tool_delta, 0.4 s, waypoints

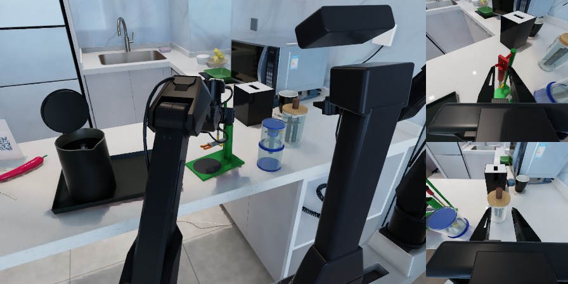R 348 325 833, -38 26 89, 92 0 39, 41. L 19 365 847, 17 31 94, 98 2 -18, 27. Camera 533, 0 49 87, 100 0 0

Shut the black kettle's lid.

R500500500500500500501 L515491435502499499501
